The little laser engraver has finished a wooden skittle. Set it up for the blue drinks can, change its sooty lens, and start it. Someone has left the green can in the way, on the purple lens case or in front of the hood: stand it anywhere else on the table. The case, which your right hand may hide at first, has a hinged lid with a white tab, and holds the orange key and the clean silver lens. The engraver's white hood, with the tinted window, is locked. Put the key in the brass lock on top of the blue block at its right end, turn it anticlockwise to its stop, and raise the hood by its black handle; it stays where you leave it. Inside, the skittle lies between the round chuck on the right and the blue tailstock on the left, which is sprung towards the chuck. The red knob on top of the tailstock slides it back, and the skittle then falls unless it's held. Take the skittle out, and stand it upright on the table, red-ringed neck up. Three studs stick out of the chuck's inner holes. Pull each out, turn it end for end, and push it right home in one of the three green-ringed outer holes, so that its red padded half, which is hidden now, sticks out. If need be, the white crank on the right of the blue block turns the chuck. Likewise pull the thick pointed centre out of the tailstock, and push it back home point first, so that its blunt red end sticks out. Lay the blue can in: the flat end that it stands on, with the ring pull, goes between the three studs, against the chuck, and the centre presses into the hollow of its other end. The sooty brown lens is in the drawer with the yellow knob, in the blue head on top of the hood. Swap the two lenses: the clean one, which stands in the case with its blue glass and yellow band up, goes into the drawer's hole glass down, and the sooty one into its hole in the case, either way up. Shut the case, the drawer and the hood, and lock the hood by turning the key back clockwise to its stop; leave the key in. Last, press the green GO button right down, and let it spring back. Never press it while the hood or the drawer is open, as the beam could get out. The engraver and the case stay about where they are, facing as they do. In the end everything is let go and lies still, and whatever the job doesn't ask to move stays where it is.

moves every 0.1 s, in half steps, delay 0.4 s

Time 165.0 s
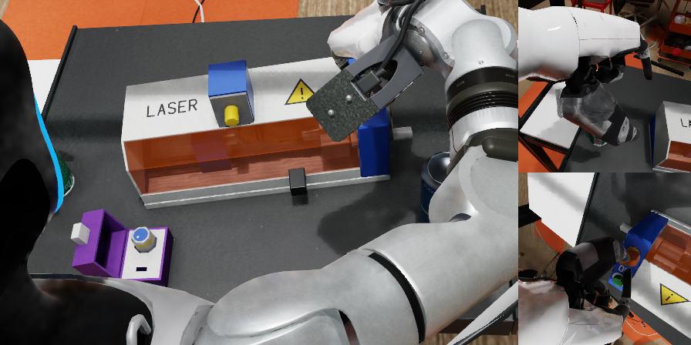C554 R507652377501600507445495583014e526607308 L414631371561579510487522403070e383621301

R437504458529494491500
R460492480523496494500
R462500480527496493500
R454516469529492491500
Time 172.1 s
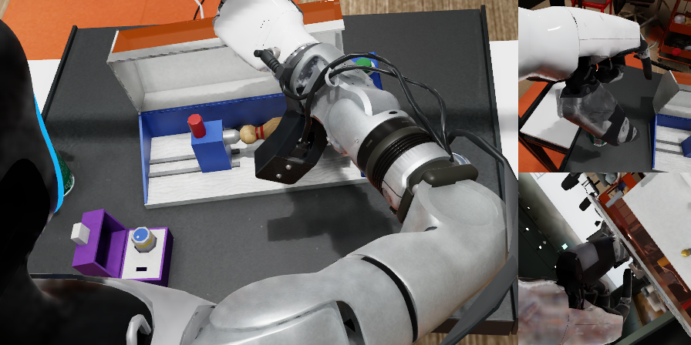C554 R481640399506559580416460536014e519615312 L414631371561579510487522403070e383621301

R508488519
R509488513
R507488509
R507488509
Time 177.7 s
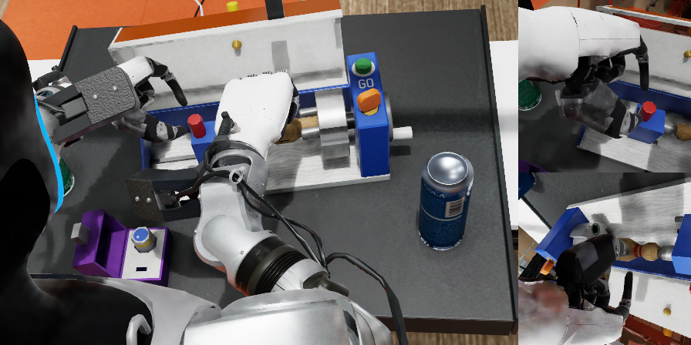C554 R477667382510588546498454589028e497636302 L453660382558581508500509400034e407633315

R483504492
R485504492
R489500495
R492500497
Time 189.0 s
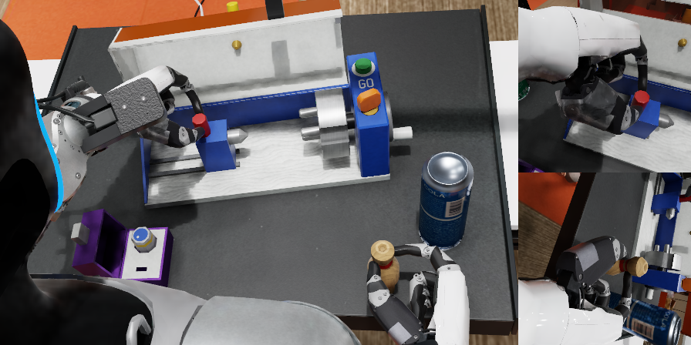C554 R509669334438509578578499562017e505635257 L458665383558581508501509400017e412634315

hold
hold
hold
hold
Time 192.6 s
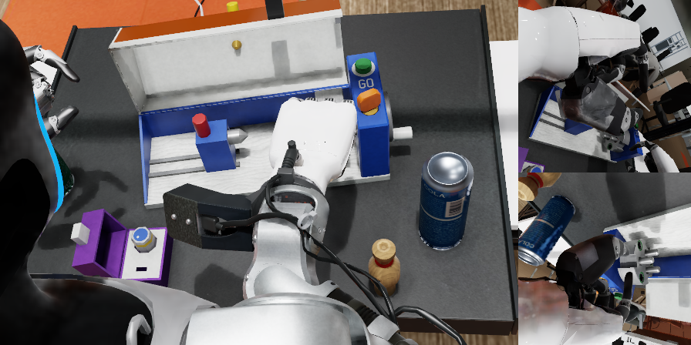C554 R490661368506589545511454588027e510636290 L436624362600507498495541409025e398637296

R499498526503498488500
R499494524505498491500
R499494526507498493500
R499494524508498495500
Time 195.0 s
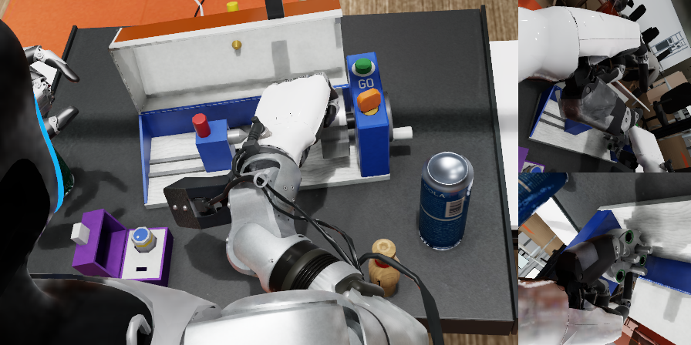C554 R490668379524587543496457590028e504635301 L436624362600507498495541409025e398637296

R503510506498500500495
R505512506
R506518503
R506520503
R506516501
R506516501
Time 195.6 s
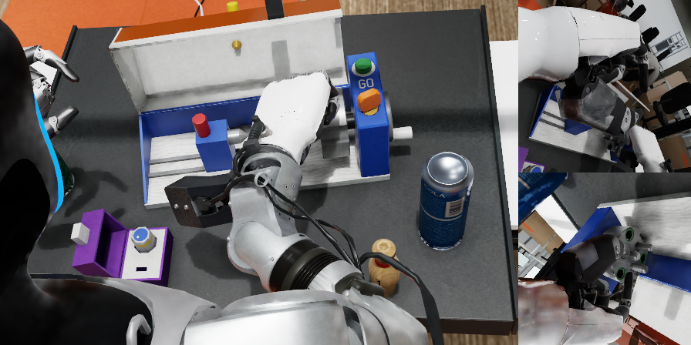C554 R490668380525587543496456590028e504635301 L436624362600507498495541409025e398637296

R504518504
R506518503
R504512502
R502506500
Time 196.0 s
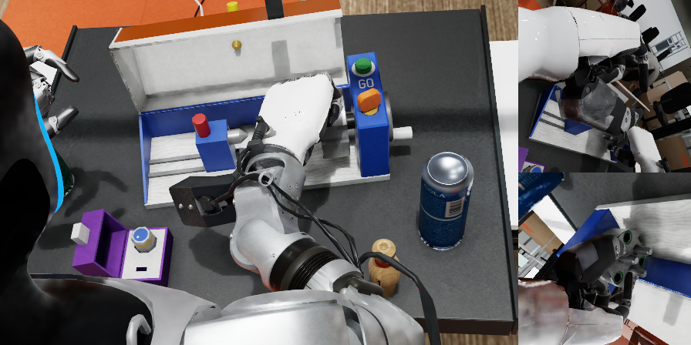C554 R491669381525587543496456590028e503635301 L436624362600507498495541409025e398637296

R502506498
R502506498
R500506498
R500506498
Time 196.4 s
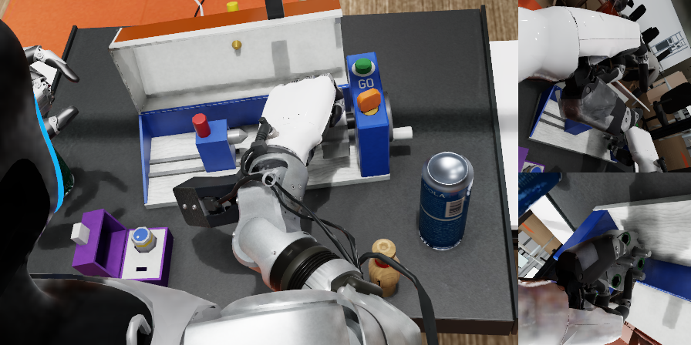C554 R491671382525587543496457590028e503635301 L436624362600507498495541409025e398637296

hold
hold
hold
hold
R500500498500502500474
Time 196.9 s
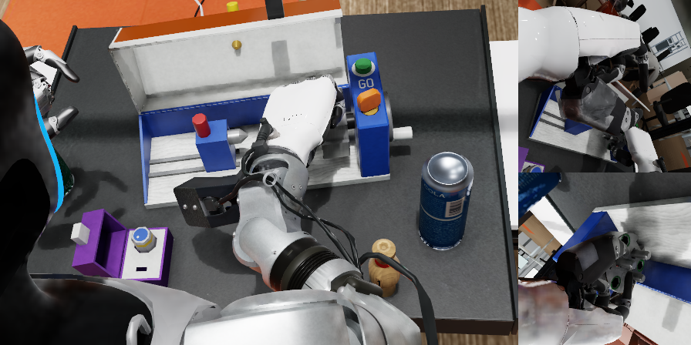C554 R492672382525587542496457590028e503635301 L436624362600507498495541409025e398637296

R500500498498502500474
R502500498500502498494
R502500498500500498494
R502500498500500498494
hold
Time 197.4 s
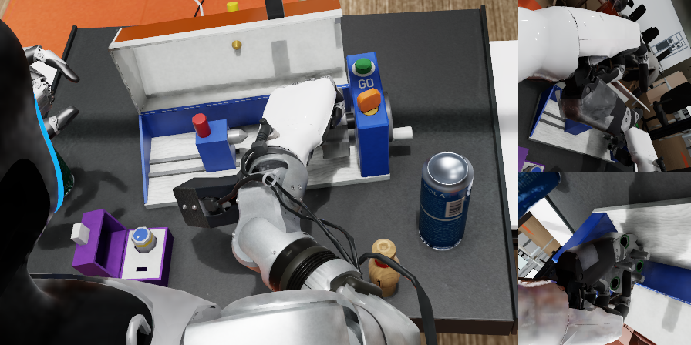C554 R491672382524587542497458591010e503635301 L436624362600507498495541409026e398637296

R482500498
R464500498
R453500497
R439500496
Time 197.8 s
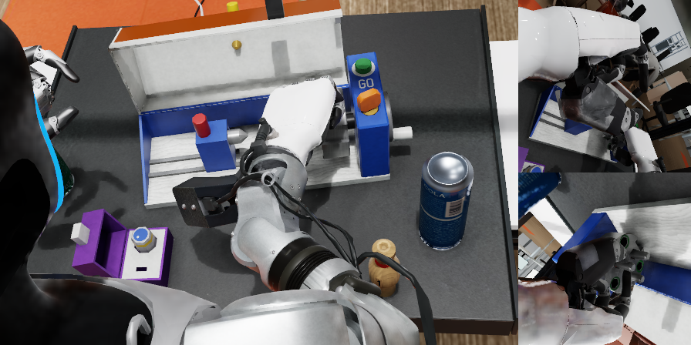C554 R491672382525587542497458591010e502636302 L436624362600507498495541409026e398637296

R453486491501494506494
R463470488501492512494
R458446480501482526494
R457436472499478532494
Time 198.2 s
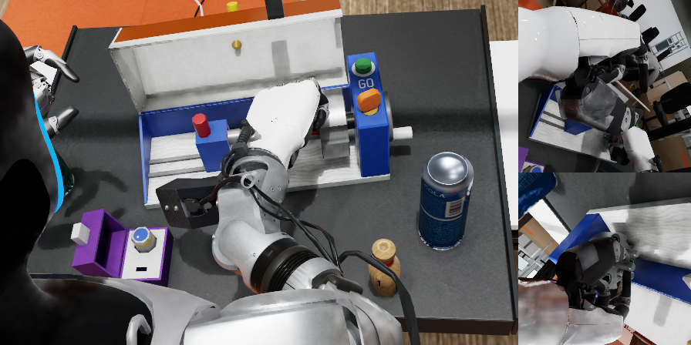C554 R484672381524588541497458591010e499636302 L436624362600507498495541409026e398637296

R463450476499482526494
R465448477499482530494
R469442475498482534494
R476454478497484526494
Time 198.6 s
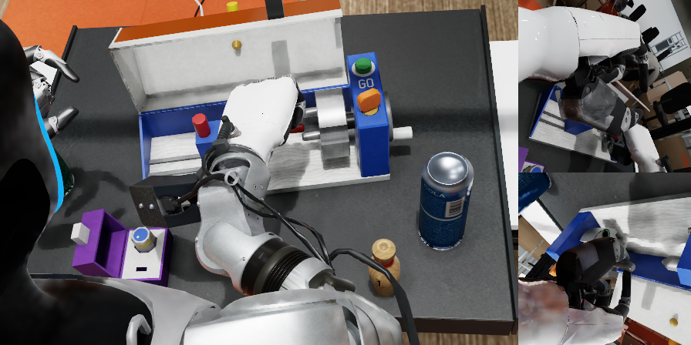C554 R478664378511590543495457590010e501636302 L436624362600507498495541409026e398637296

R474450479499482528494
R475446474497480532494
R473436471498476540494
R471432471498476542494
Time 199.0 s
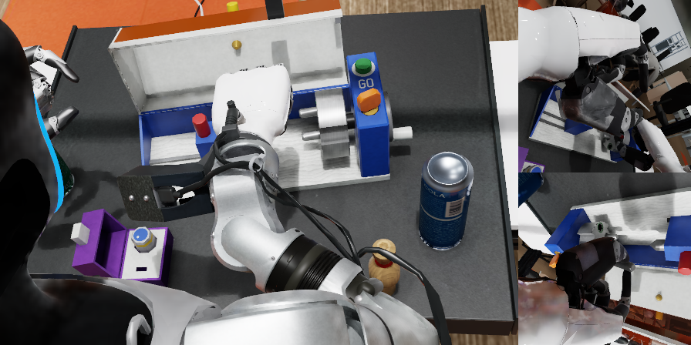C554 R473655375491590543494457590010e507635300 L436624362600507498495541409026e398637296

R473434473498474542494
R475432474498474542494
R479436474498474542494
R481436474501476544494e508504479
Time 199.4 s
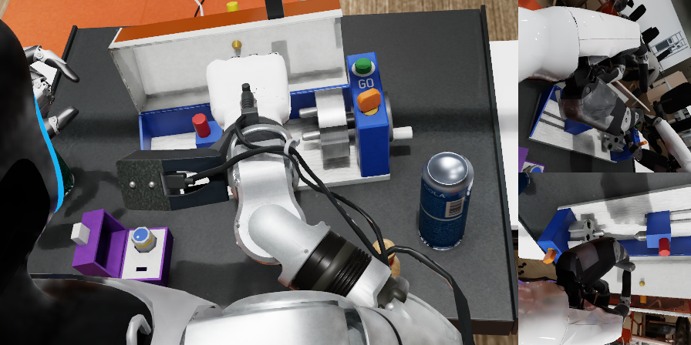C554 R469646370469587539492457590010e512633297 L436624362600507498495541409026e398637296

R481438476501476544494e502506480
R481436476501476544494
R483436476500474542494
R485440473498476542494
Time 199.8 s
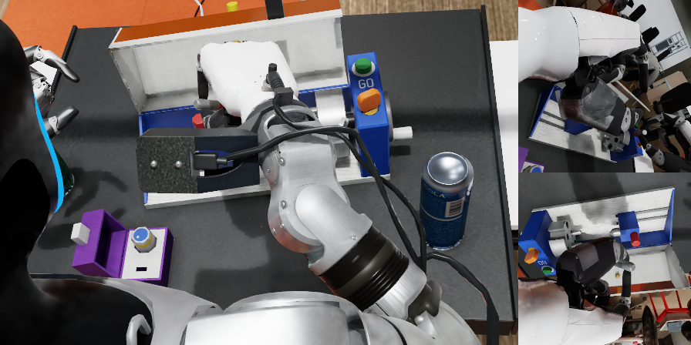C554 R465636366444576531491456589010e515633295 L436624362600507498495541409026e398637296

R483440474498474542494 L512494499503508486500
R483442472497474545494 L524490495503514474500
R483440472497474545494 L534484494504520461500
R483436472499474544494 L535482492504520461500
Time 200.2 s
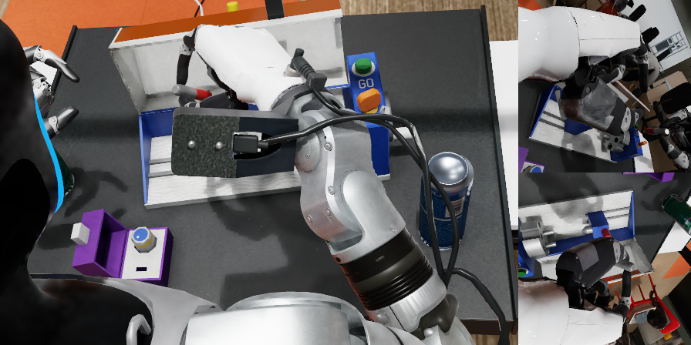C554 R462625363423560523489453588010e515634293 L436624362600507498495541409026e399638297

R483436472498474542494 L536480494504522459500
R485436471499474544494 L537480492504522461500
R490456479499482530494 L540486494504522461500
R497474488502490516494 L541492492504522461500
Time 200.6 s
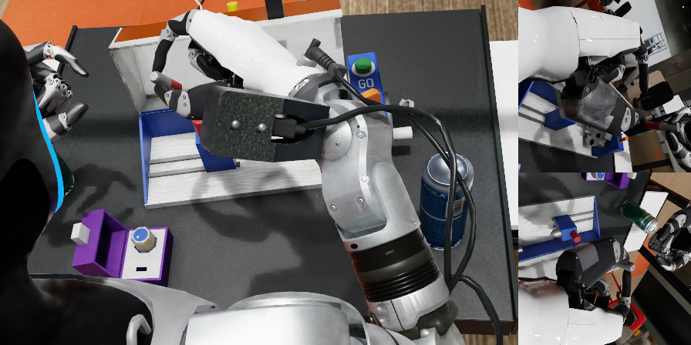C554 R458616359409539510489452587010e513635293 L441622362599488489495544410026e404639300

R501488492503496506494 L543492489503516472500
R501490494501498506494 L539492488502512484500
R501490494501498506494 L537490486503508494500
R501490494 L535490488504508496500
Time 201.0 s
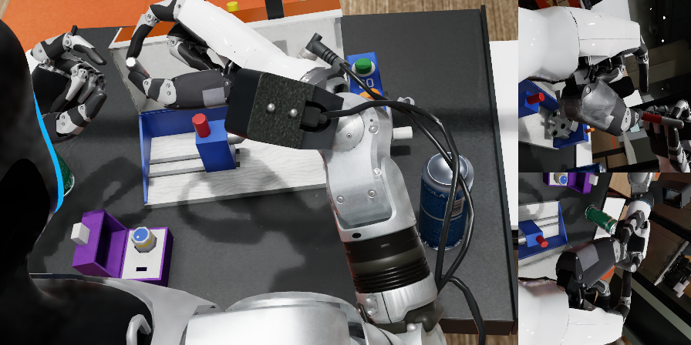C554 R456610356403523500488451587010e510636294 L447618361591465477496548412026e412640305

R502494496 L531488489502506498500
R502496496 L529492489502506500500
L531490489502506502500
L531492491500506502500
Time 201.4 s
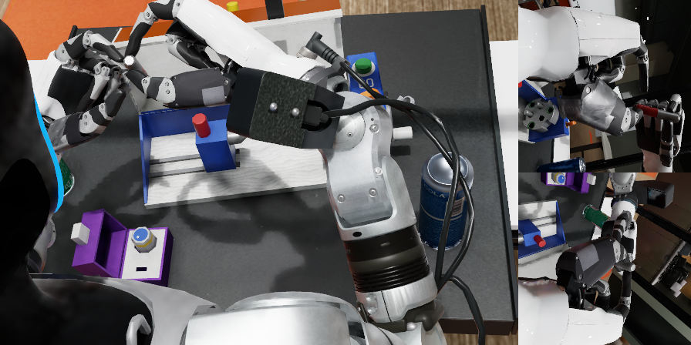C554 R456609356402522500489451586010e510636294 L451617360586457474498549413026e417640307

L531492489500506502500
L525494489500506502500
L521496492502506502500
L517498492502506502500
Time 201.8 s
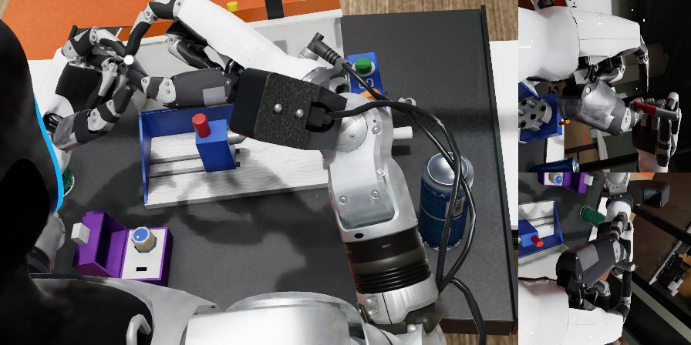C554 R456608355402521499489450586010e510636294 L454616359586456474499549413026e419640306

L515500492502506502500
L515500492502506502500
L515500494500506502500
L512500495
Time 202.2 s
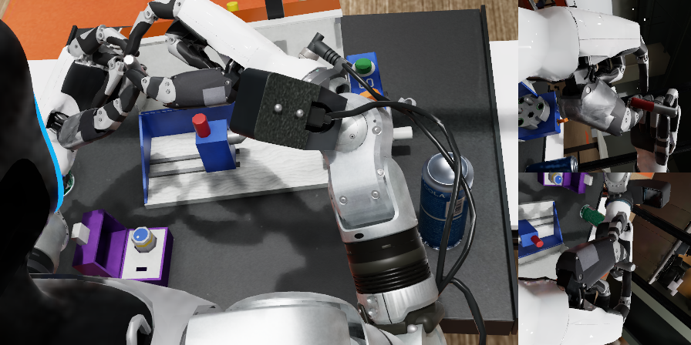C554 R456608355402521499489450586010e510636294 L455615359586456474499549413026e419641305

L508498497
L504498498
hold
hold
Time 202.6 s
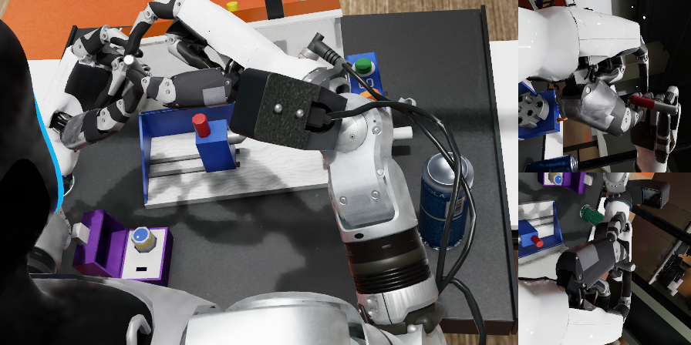C554 R456608355402521499489450586010e510636294 L456615358586457472497549413026e419641305

hold
hold
L498500502500500500472
L498500502500502500472
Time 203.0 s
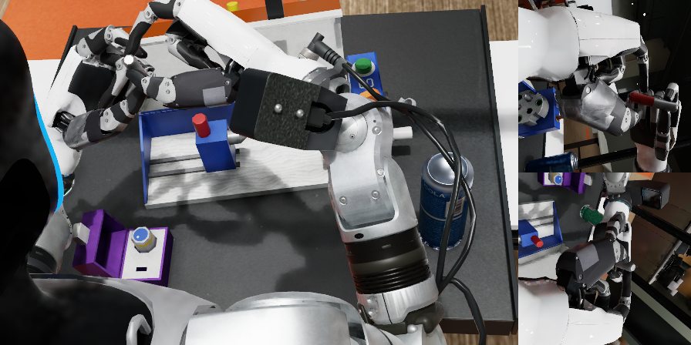C554 R456608355402521499489450586010e510636294 L457615358586457472496549413026e419641305

L498500502500502500493
L498502500500500500494
L496502500498500500494
hold
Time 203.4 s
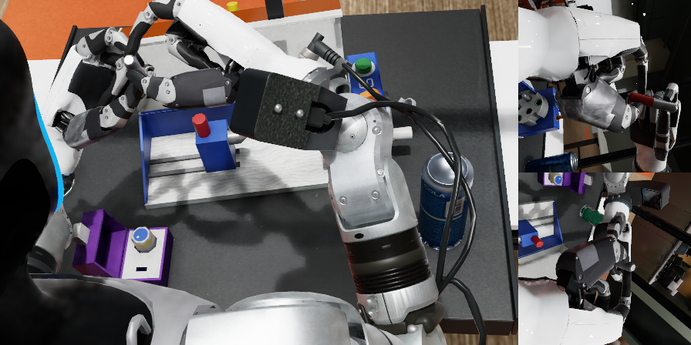C554 R456608355402521500489450586010e510636294 L457615358586457471496549413010e419641305

hold
hold
hold
R498500500500500500520
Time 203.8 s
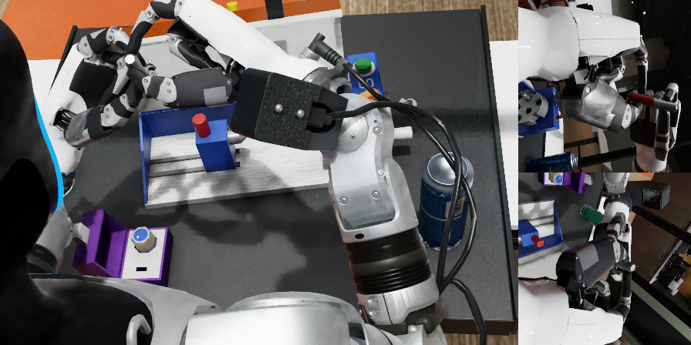C554 R456608355402521500489450586010e510636294 L457615358586457471495549413010e419641305

R500500502500500500520
R500500502500500500511
R500500502500500500505
hold
hold
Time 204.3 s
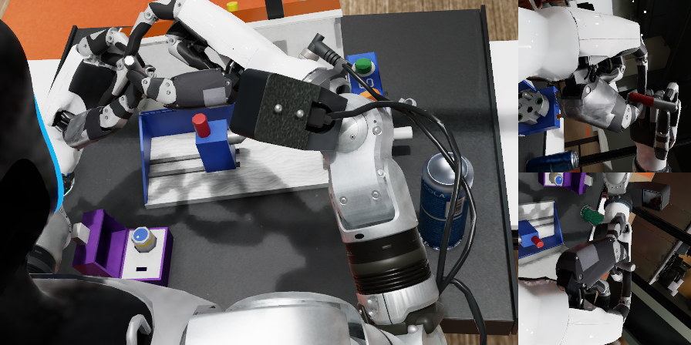C554 R456608355402521499489451586018e510636294 L457615358586457471495549413010e419641305

hold
hold
R528498501500502496500
R559498502499504494500
R577510508498512482500
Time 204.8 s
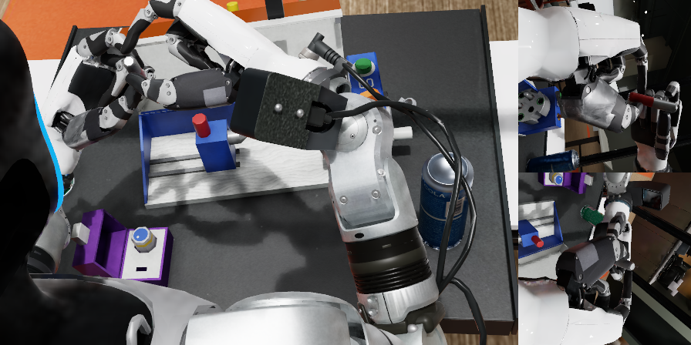C554 R456608355402521499489451586019e511635294 L457615358586457471495548413010e419641305

R580524512495518474500
R559524510496516478500
R558530512495520474500 L509506509499494512494
R564538515495524468500 L518512518497488526494
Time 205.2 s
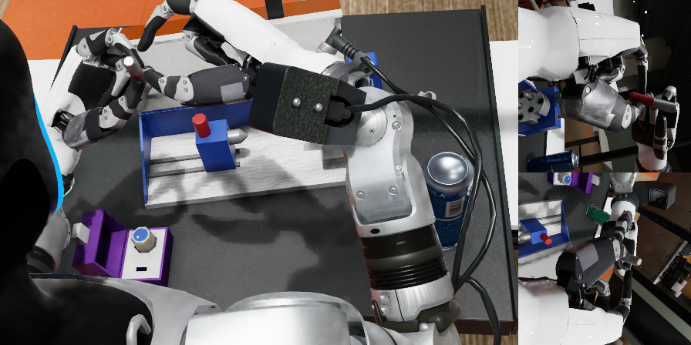C554 R463609356403526502488451586019e514634293 L457615358586457471495548413010e419641305

R550532513495518474500 L520514514497490526494
R552530513495518474500 L522520514495490531494
R562538516495522468500 L522522518494486535494
R554532512495520474500 L517518512495490529494
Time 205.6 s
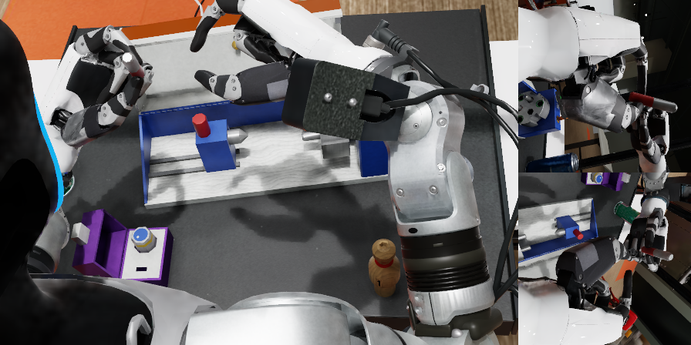C554 R474614358410541511490455589019e519631291 L457615359589461475496548412010e418641305

R554532514497522472500 L520520514495490529494
R564536515497524468500 L520524520493486533494
R554530512497520472500 L516522514495488527494
R558530514497522472500 L516524516495488529494
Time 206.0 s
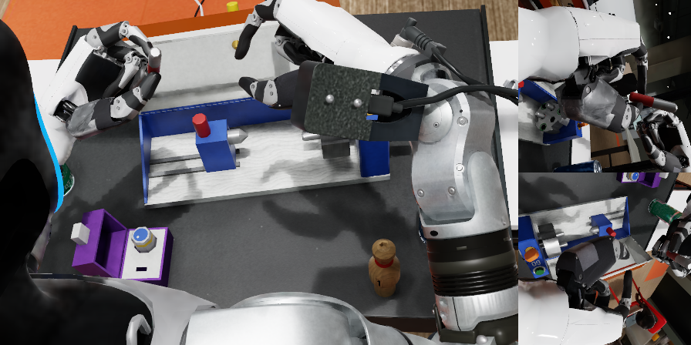C554 R482619360419555518492459591019e523628288 L461618362596477481493544411010e415641303

R566534517497526468500 L518528522495484533494
R556528514497520474500 L514524517497488526494
R556530514497520472500e517480488 L514528517497486528494
R566538513494524466500e517478488 L516536522495484533494
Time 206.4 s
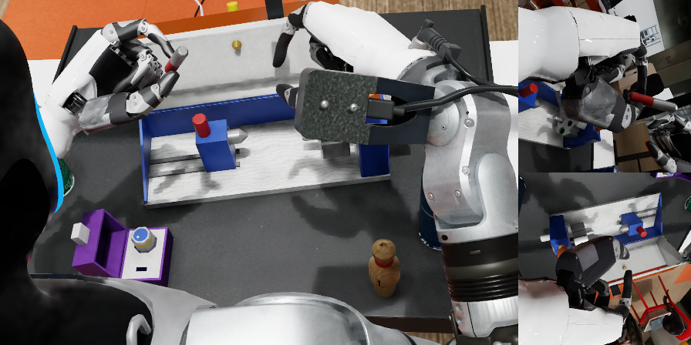C554 R489624361430567523494462592019e525626286 L464621365599492488493541409010e414641302

R558532512495522472500 L512528517497486526494
R558530512497522472500 L514532519497486528494
R568536515497524468500 L516538522498482534494
R558528512497520472500 L512532519497486528494
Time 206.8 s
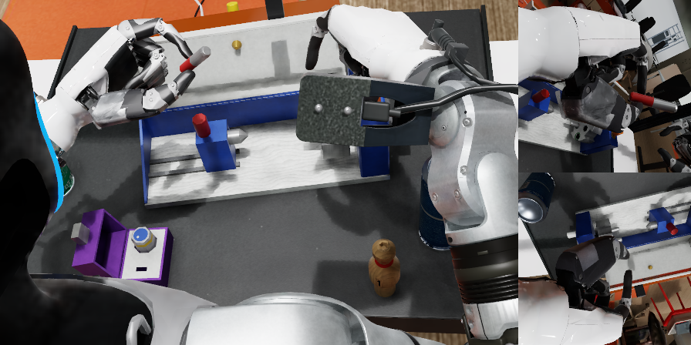C554 R498630363446579529498465594019e527624285 L467625367600509496493538408010e413641302

R562530514497522470500 L512536521497484528494
R572536515496526466500 L517542526497482532494
R562524514499522472500 L510534521501486526494
R566524515499522470500 L510540521501486528494
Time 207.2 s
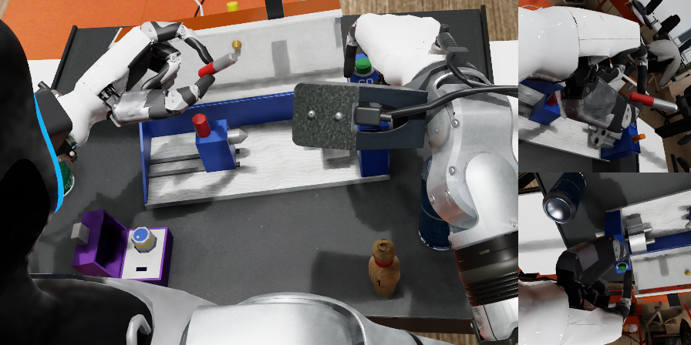C554 R505636365461587531502467594020e529622284 L471631370597526503494534406010e414641303

R574528518498526464500 L515550525499482532494
R564520513499522470500 L506542523499484528494
R543506508500514484500 L506550523499484530494
R526496503503508492500 L511558527500482534494
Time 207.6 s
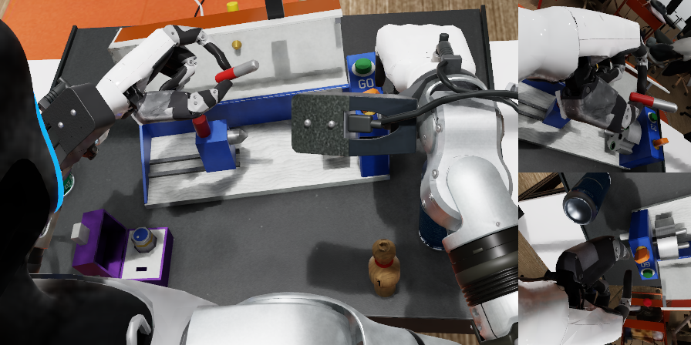C554 R513642367478592532506469595020e529621284 L474636373591540509495533406010e416640305

R523492504503506494500 L512576535500476542494
R521490504503506494500 L511578531500478542494
R518490502504506496500 L503560524501484532494
R516492502504504496500 L500550520503486526494
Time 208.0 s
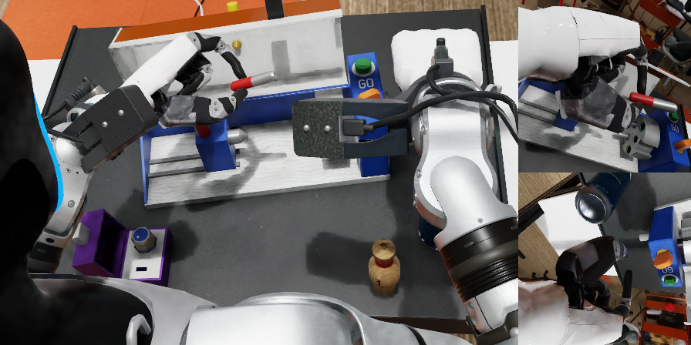C554 R518646368489595530509470595020e529621285 L477645377582555516498531405010e419640307

R510492501 L502542520502488522494
R506496501 L504540520502488522494
L500534518504490520494
L497524512503492514494
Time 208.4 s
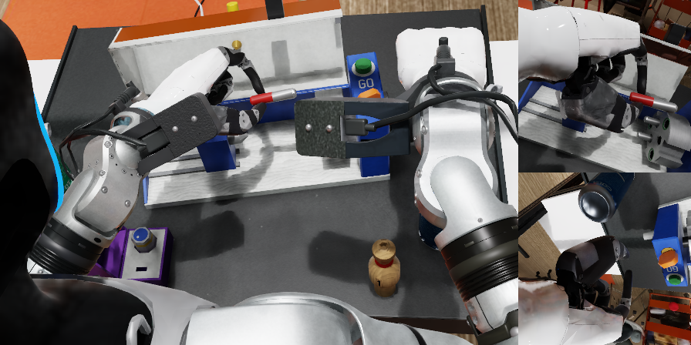C554 R520645369492594532510469595020e529621285 L479656380568570522501530405010e425638310

L499516510503496510494
L501512510503498506494
L503512512505498506494
L505510510
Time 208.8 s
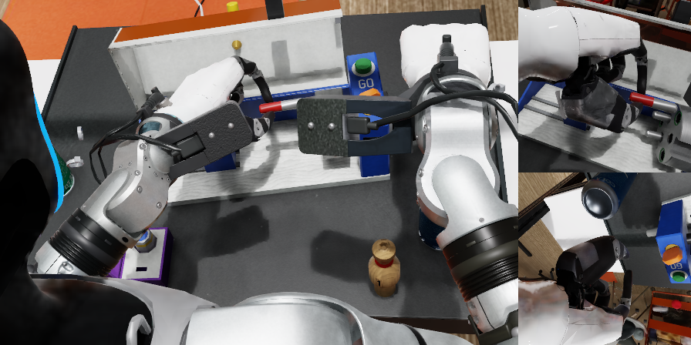C554 R521644369493594533511468594020e529621285 L481662382560576525503530405010e428637311

L507510509
L507510509
L505504508
L501500506
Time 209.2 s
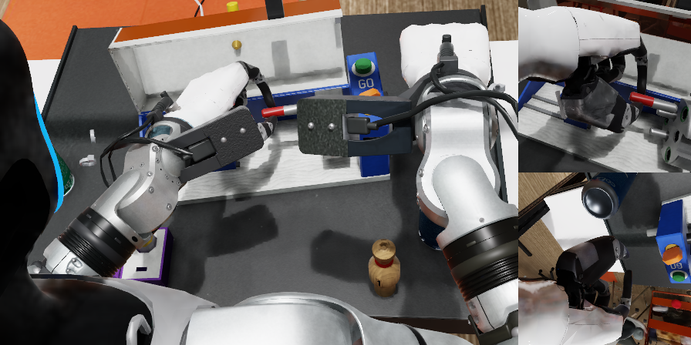C554 R521644369493594533510468594020e529621285 L481665383558577526503530405010e430637311

L500494504
L500494504
L500494504
L500494504
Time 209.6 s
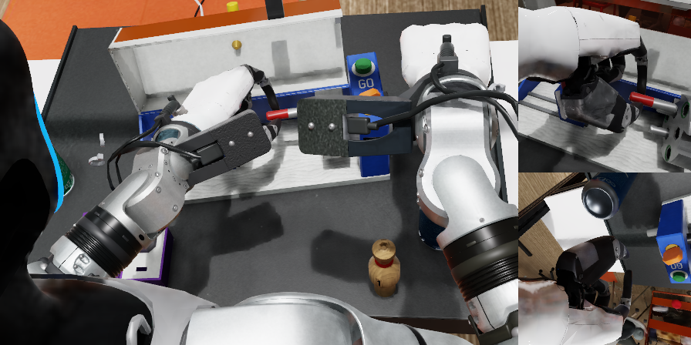C554 R521644369493594533510468594020e530621285 L482667384557577527503530405010e431636312

L500494504
L500496504
hold
hold
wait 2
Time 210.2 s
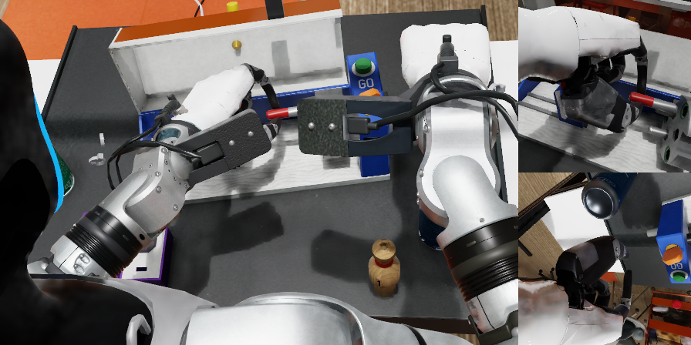C554 R521644369493594533510468594020e530621285 L482666384557577527503531405010e431636312

Re500500500 Le498498504
L504500500
Re500500500 L506502497e499496506
L508506495496498498494
L512506497
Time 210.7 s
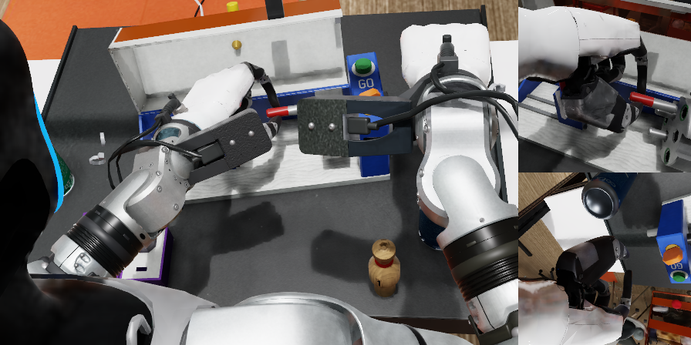C554 R521644369493594533510468594020e530621285 L482666385557577528503532405010e431636312

Re500500500 L508506497e504496504
L508504499
L508502497
L510504499
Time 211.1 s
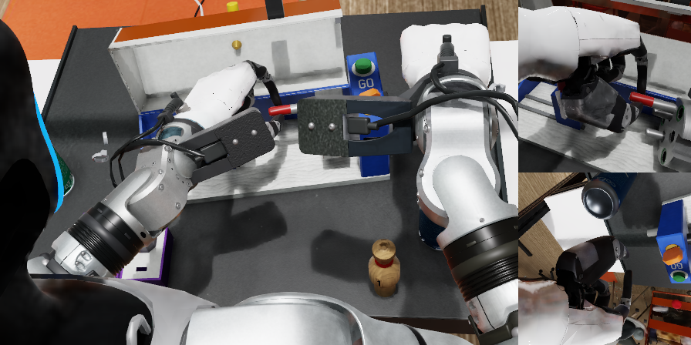C554 R521644369493594533510468594020e530621285 L484666384557577528504532405010e431636313

Re500500500 L508504499e503496506
L510502499
L510502499
L510504499
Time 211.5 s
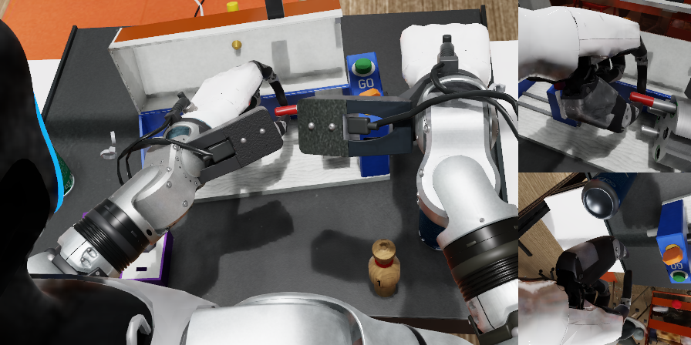C554 R521644369493594533510468594020e530621285 L485666384557577528504531405010e432635314

Re500500500 L508504499e504496504
L510504499
L508504499
L510504499
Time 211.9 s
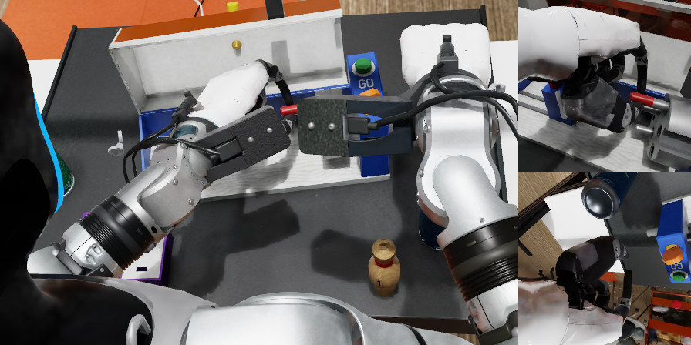C554 R521644369493594533510468594020e530621285 L487666384557577528504531405010e433634314

L512502499
L512502499
L510504499
L510504501
